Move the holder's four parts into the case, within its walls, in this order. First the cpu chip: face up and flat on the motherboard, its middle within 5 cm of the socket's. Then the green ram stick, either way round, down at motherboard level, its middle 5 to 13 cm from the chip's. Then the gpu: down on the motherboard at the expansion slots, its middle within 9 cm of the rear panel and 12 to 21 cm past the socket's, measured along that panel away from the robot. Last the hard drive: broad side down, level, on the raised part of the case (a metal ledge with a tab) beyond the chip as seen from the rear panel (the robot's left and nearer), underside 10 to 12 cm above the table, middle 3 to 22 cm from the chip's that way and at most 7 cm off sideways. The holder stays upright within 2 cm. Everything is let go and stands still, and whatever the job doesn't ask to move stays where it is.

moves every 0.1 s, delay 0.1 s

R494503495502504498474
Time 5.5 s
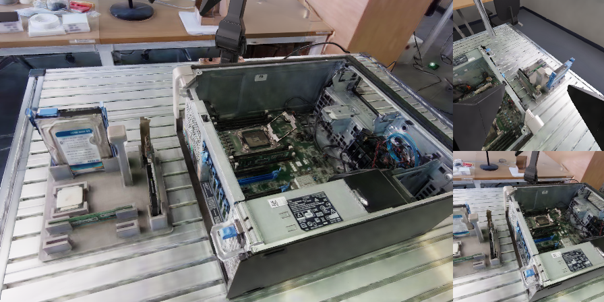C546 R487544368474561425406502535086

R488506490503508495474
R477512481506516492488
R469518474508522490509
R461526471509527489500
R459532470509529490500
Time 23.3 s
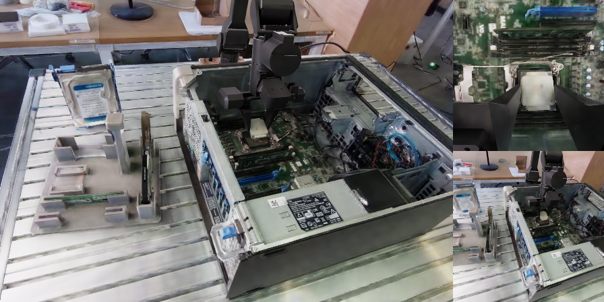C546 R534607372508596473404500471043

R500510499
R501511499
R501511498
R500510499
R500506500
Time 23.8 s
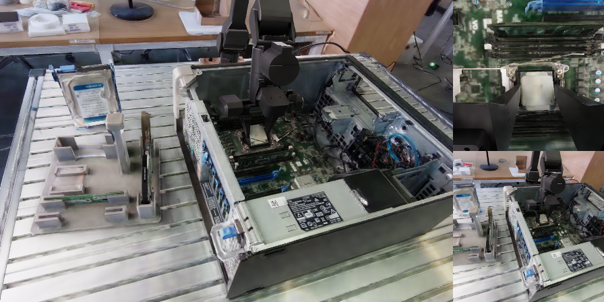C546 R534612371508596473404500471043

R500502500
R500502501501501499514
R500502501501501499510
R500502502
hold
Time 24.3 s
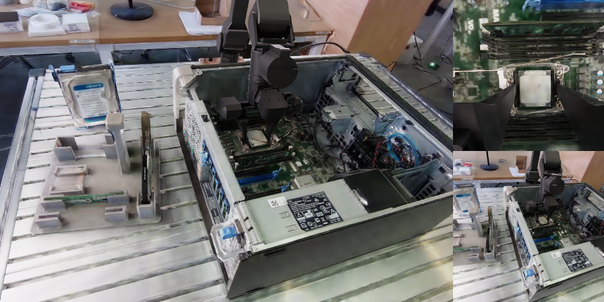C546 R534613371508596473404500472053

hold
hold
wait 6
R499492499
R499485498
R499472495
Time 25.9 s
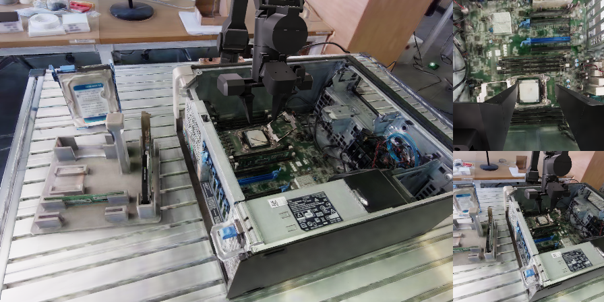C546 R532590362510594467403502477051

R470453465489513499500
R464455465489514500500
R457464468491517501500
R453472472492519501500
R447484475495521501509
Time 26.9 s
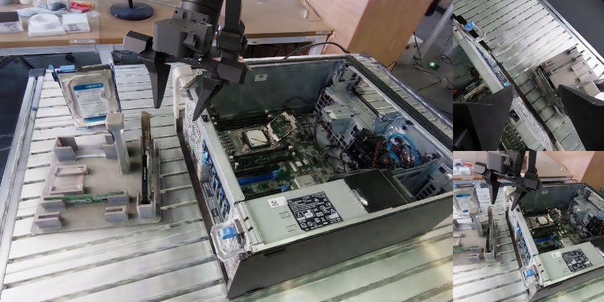C546 R485572333478584450409501542060

R438519478494522501500
R438522479493521501500
R440526482492520500500
R443527484492519500500
R450530488493517499500
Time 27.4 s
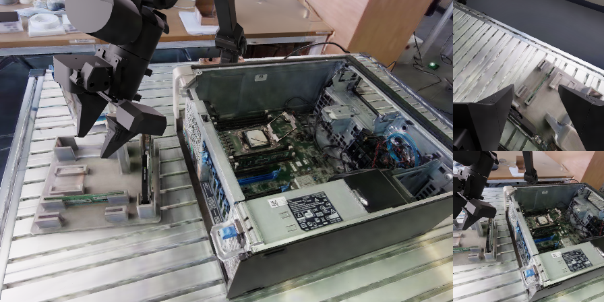C546 R454585323460578452430507571060

R456531491494516499500
R469526494496511499500
R478522497498508499500
R490511499499504499500
R497502499
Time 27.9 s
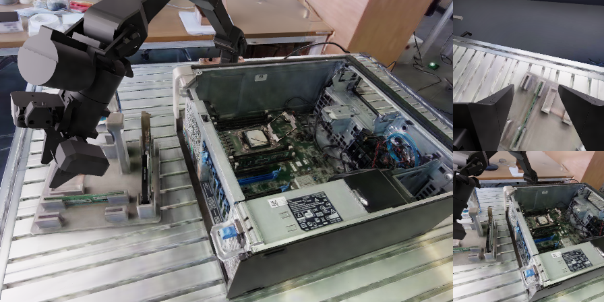C546 R440598320453577456444512582060

hold
hold
hold
hold
R502507500500508499495
R504515501500516497495
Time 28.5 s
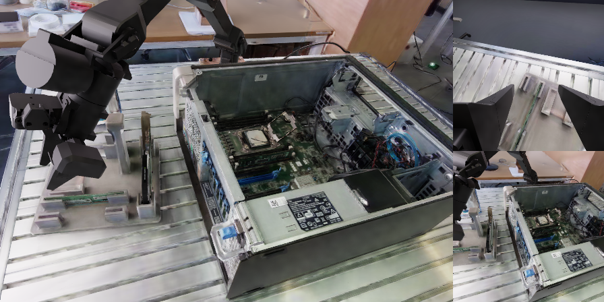C546 R440597320452576457445513583058

R507523502499523495495
R508524501499525495495
R506522501500518496495
R503518502501511498495
R501517501502504499495
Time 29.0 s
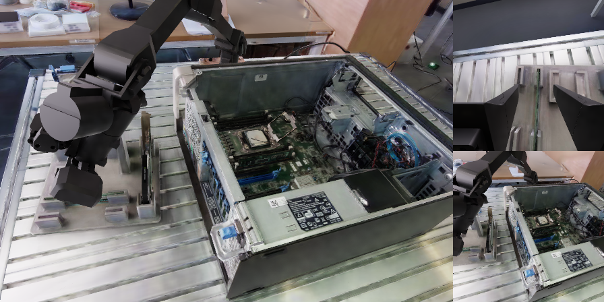C546 R443608320445580474476515596045

R501515500502501500495
R501513500502500499495
R502512500502500499495
R501506500501500500495
R501502500500500500495
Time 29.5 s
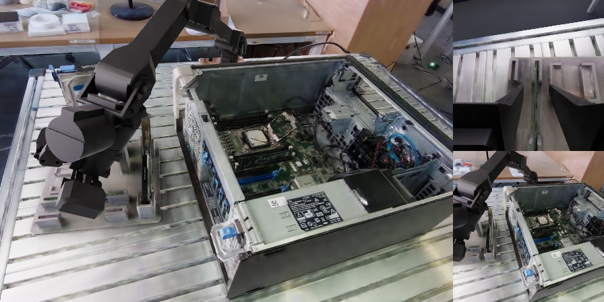C546 R444614321446581478478512597032

R500501500500500500495
R499500501500500500495
R500500500500500500495
R500500500500500500495
R500500500500500500495
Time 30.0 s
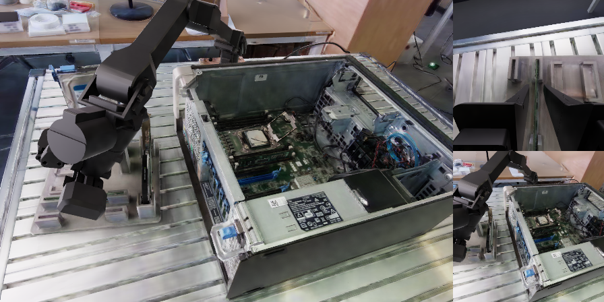C546 R444614321446581477478513597018

R500501501500500500495
R500500500500500500495
R499500500500500500495
hold
R500501500500500500496
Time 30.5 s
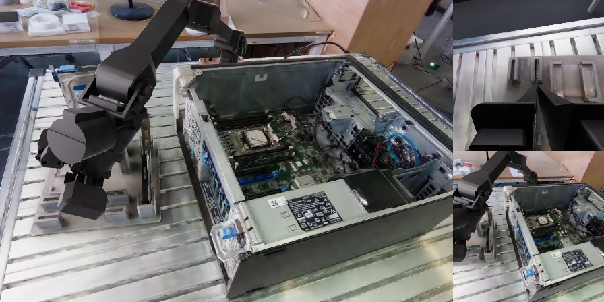C546 R444614321446581477478513597010

R501500500500500500495
hold
hold
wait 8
R499496500
R499490500499500501500
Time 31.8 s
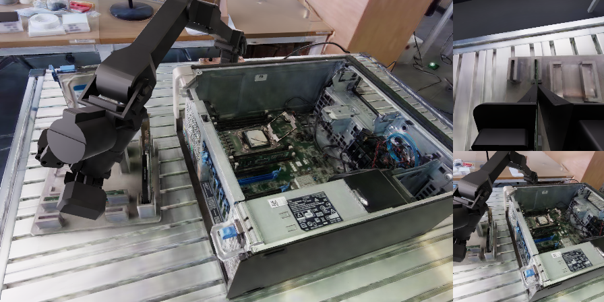C546 R444614321446581477479513597001

R499483500497500501500
R499479499497500501500
R494477497498495501500
R491477496499490501500
R491471496499484503500
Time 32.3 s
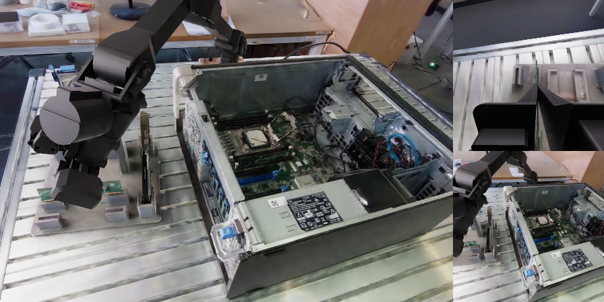C546 R442605320447580472472515595001

R492465496500481505500
R505460497500481505500
R518457498500482504500
R535459506503484501500
R544462512507486499500
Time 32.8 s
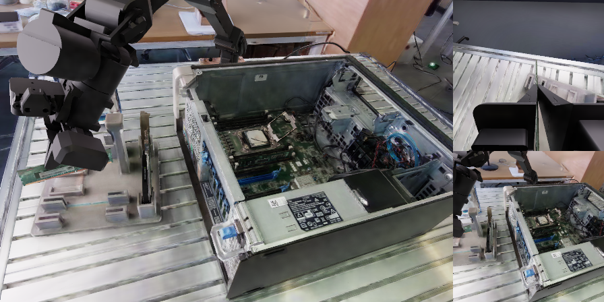C546 R445588319452577458446512583001

R548464525511490499500
R548464534512492500500
R547466539511496501500
R547469541511500500500
R553475533507502498500
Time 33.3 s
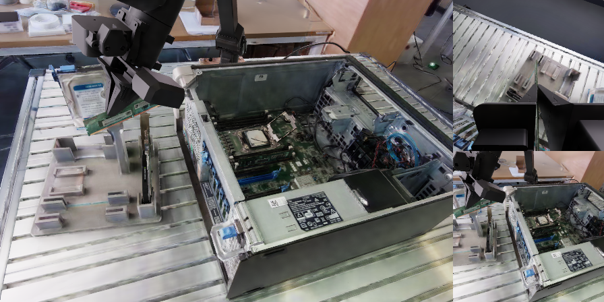C546 R471569336458585468435496576001

R559480526504503496500
R564487514500501494500
R568490506497500492500
R568496499496499491500
R569502496496499490500
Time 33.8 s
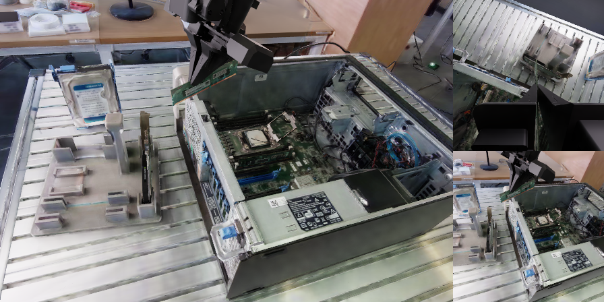C546 R504562343467589469436503576001

R561517495500502491500
R553532494504505492500
R542547495506512496500
R537554496506518499500
R540546501498521500500
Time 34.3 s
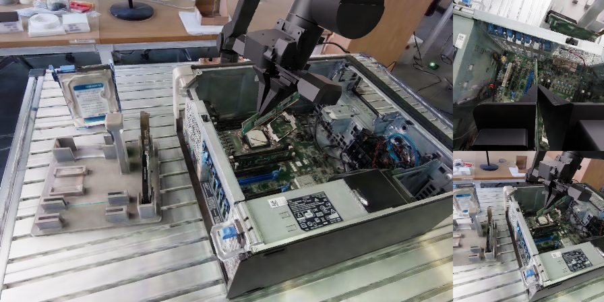C546 R529579341472593478448504585001

R545536506491521499500
R540532509490515498500
R530533512493510498500
R515531509497504500500
R508526505500502500500
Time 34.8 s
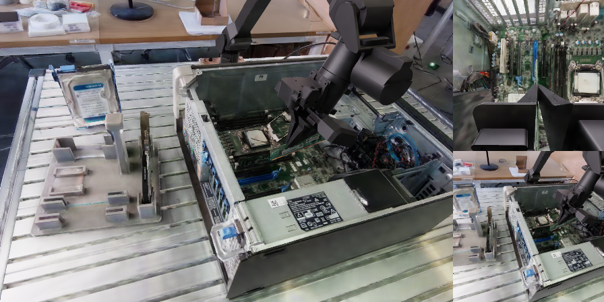C546 R546596346467591475469515594001

R502514501
R501504500
hold
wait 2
R501506500
R501512500
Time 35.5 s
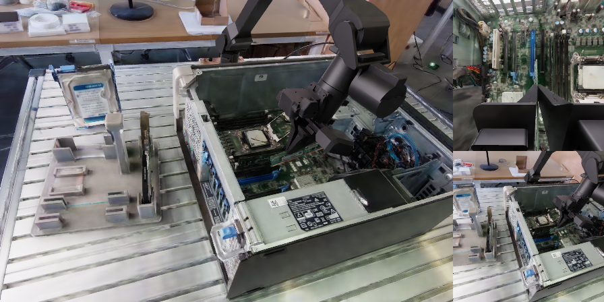C546 R546600346467591476469513594001

R502518500
R503520500
R502519500
R502516500
R501509500
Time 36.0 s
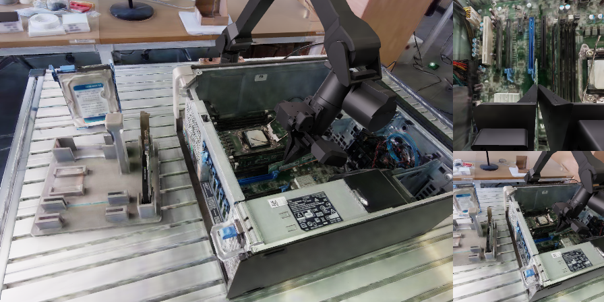C546 R547608346467591476469514594001

R501502500
R500500500499500500524
R500500500500500500524
R500500500500500500513
hold
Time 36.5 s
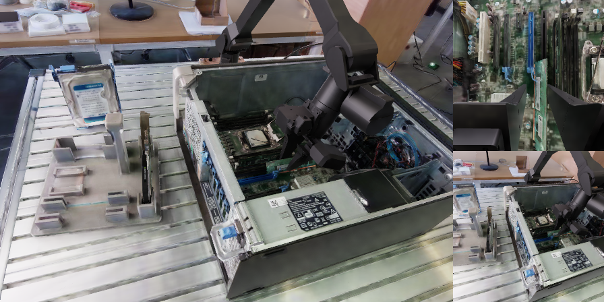C546 R547610347467591476469514594026

hold
hold
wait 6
R503493501
R506486503
R503474505502499501500
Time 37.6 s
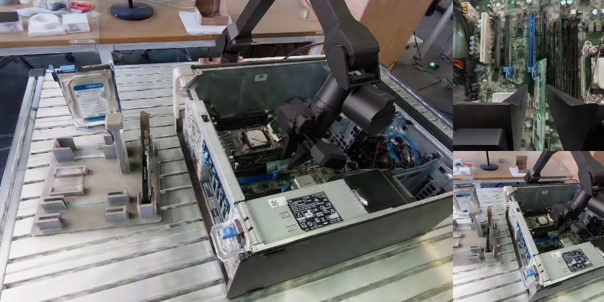C546 R548608347467591476469514594024

R500465507504498502500
R488460500505499501500
R476460493505499501500
R461471484505501499536
R453484479505502499536
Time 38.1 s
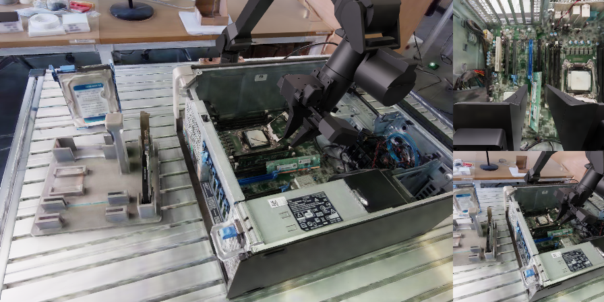C546 R542591346466592481468507594031

R449487483504500498522
R448483489503497497500
R455470498498495498500
R459458503494495499500
R459461507494497502500
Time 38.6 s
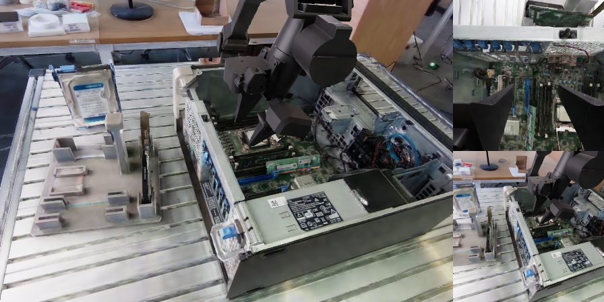C546 R517578340470594481464507593059

R457469508496499505500
R450487508500502506500
R446499507504505506500
R441512507506507505500
R439519506506508504500
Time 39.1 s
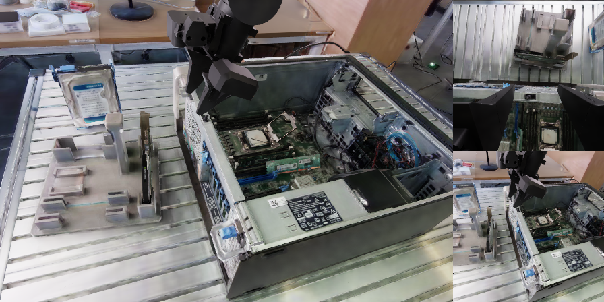C546 R491572343462591484468504595059

R441520505504509503500
R442518505502509503500
R456512503499506503500
R469508502499504502500
R486504500
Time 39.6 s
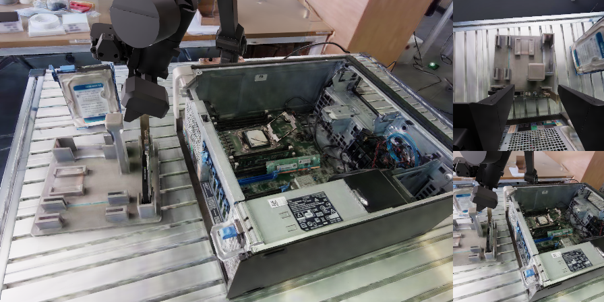C546 R466580345456589491480500598059

R495500500
hold
hold
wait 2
R498503500
R497506499
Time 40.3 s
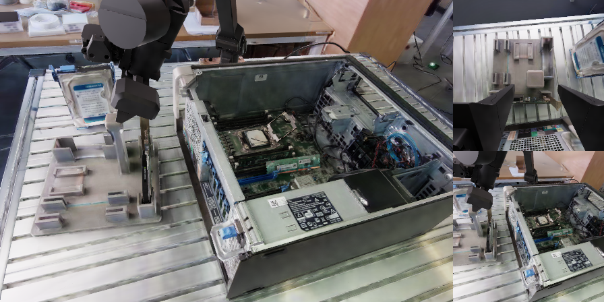C546 R465580345456589491481500598059

R495511499
R493513499
R493514499
R493514498
R494512498
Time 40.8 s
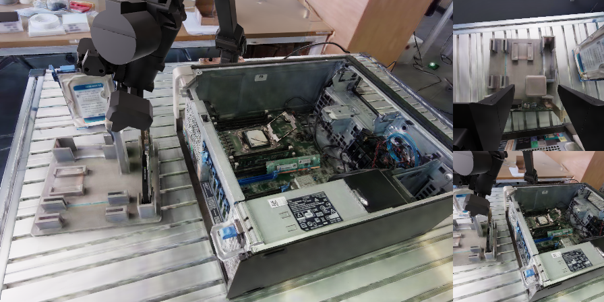C546 R462587345456589491481500598059

R495510499
R497507500500499500460
R499503500500499500460
R500500500500500500460
R500500500500500500473
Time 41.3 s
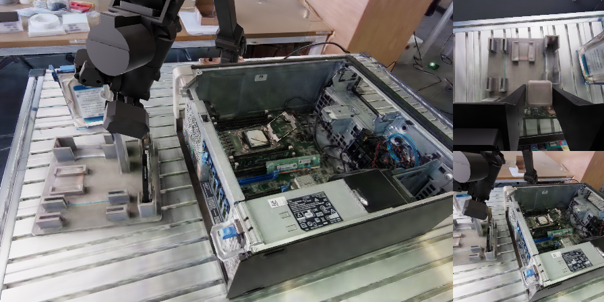C546 R461589344456589491480500598027

R500499500500500500474
R500500501500500500474
R500499500500500500474
hold
hold
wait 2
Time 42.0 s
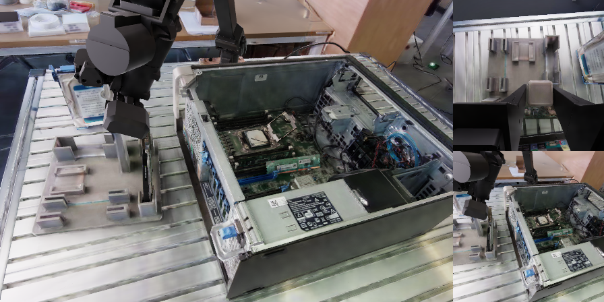C546 R461589344456589491480500598027

R501500498
R502500496500498500490
R503499493500497500490
R503500491500496500490
R504500489500496500490
R504499489499496500490
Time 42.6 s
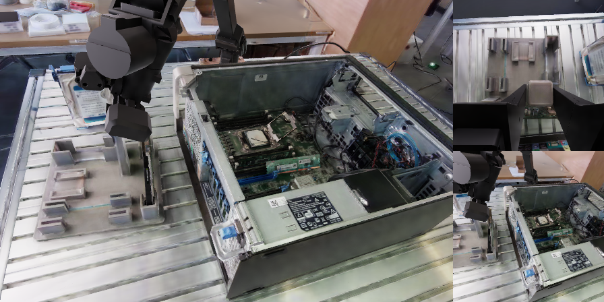C546 R462590341457589490476499597027

R505499489499496500490
R504500490500496500490
R503499492499497500490
R502499493500497500490
R502499496500498500535
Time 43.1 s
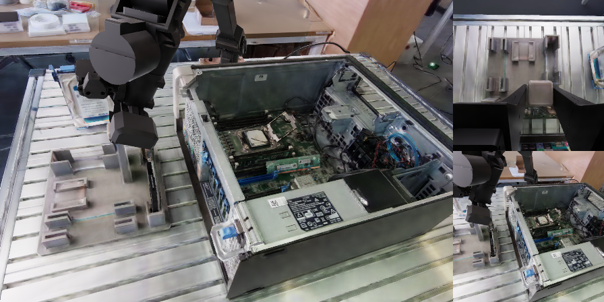C546 R463590337457589487470500595027

R501499498499499500535
R500499500499500500532
R501501500500500500511
hold
hold
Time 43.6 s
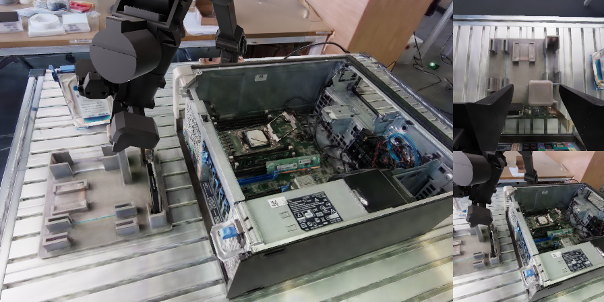C546 R464589337457589486469500595060

hold
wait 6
R506497502
R513495505
R520490511499500499500
R522488515499500498500
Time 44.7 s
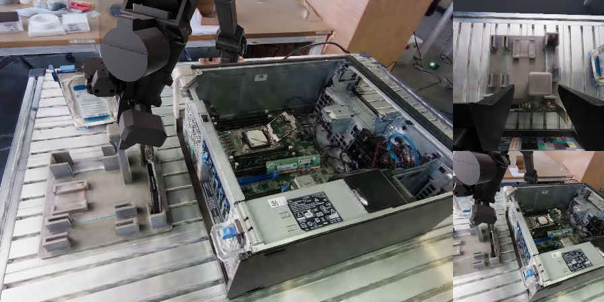C546 R468587339458590486469500595060

R516490521497499493500
R509495526494498488500
R501502529490498484500
R499506528488497483500
R500508522489498485500
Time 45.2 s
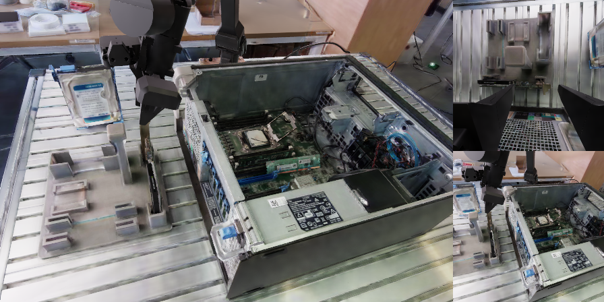C546 R473585350474594476469515594060

R503507516491499488500
R503503507495500494500
R501501502
hold
hold
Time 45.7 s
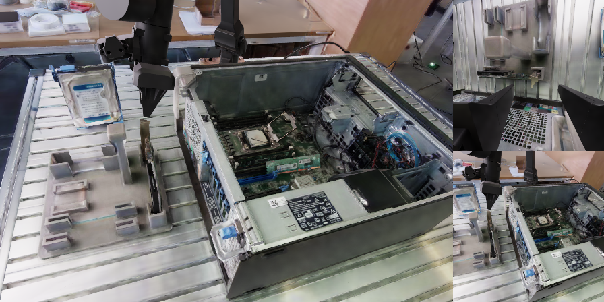C546 R473587356488593467471529591060

hold
R499504498500500500476
R499510496500500500476
R499516494500499500489
R499519493500499500510
R500520493
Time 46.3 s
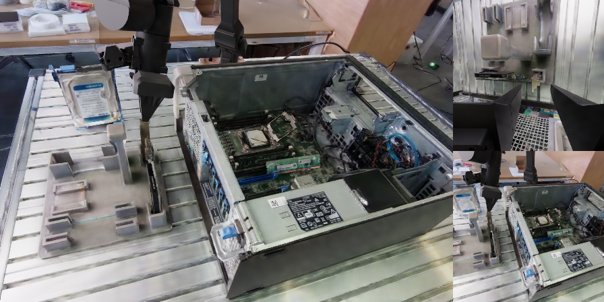C546 R473591354488593466471529591038

R500519494
R500516495
R500513496
R500507498500500500464
R500502499500500500464
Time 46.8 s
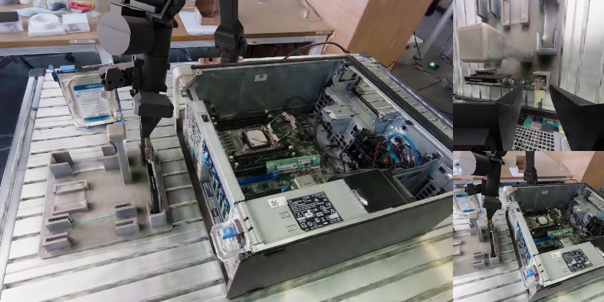C546 R473599351488593466470529591022

R501501500500500500479
R500500500500500500495
R500500500500500500495
R500501500500500500495
hold
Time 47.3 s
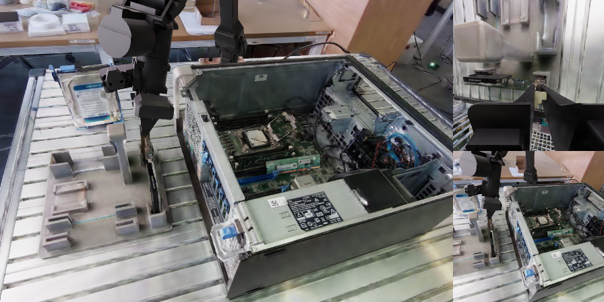C546 R473599351488593466470529591006

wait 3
R500492500
R500484501
R501473500
R501466499
R506459498499495501495
R509456497498491501495
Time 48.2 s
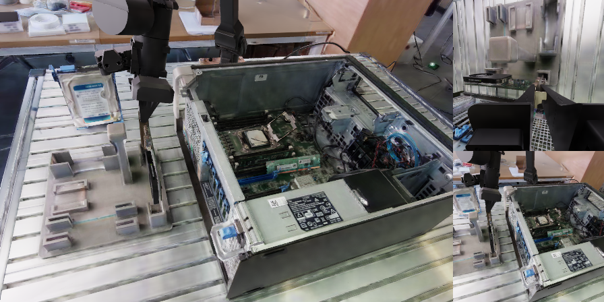C546 R474587351488593466469529591006

R516447492495491502495
R519441488493493502495
R526436487489498500495
R529437489487502499495
R540447495489503495495
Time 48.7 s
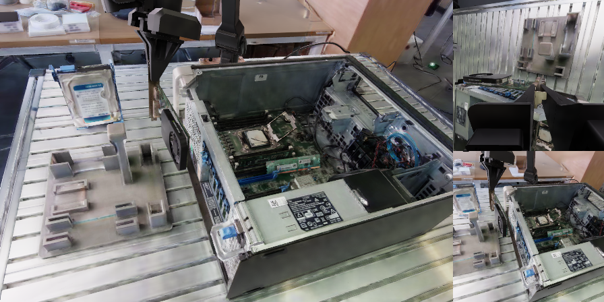C546 R484558345490588453461540583006

R549456502492502492495
R555480512500502489495
R558500518507501488495
R546527521515502493495
R533544520519502499495
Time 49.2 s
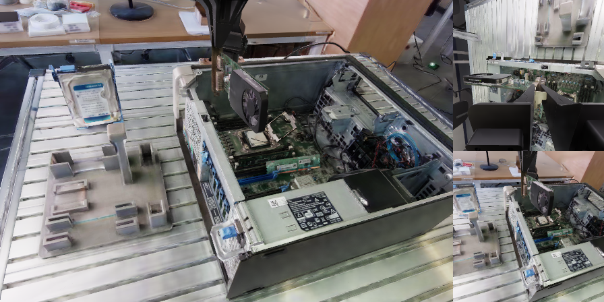C546 R510551351502590456470542586006

R517555509517503504495
R509557499514502507495
R503554488507501508495
R499549482502501507495
R497536481499501506495
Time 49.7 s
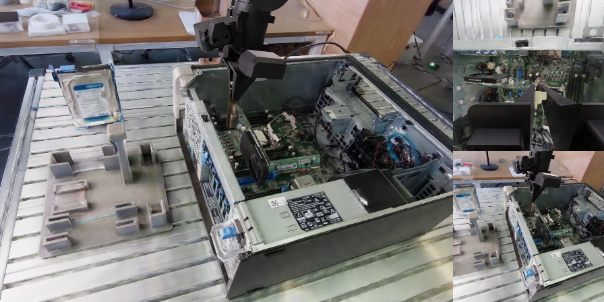C546 R515579350491596475469521593006

R496526485498501505495
R498512492
R500505498
hold
hold
